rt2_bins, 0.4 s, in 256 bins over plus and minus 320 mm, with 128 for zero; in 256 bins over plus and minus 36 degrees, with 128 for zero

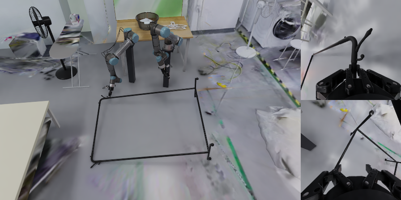R -405 -355 -195, -11 -42 -90, -73 -58 36, 88. L -568 474 -586, -59 9 -80, 80 16 -57, 22. Camera -2516 -607 1600, 67 16 -72, 22 -98 -1

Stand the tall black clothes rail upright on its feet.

0 136 128 86 113 116 88 0 128 128 128 128 128 128 255
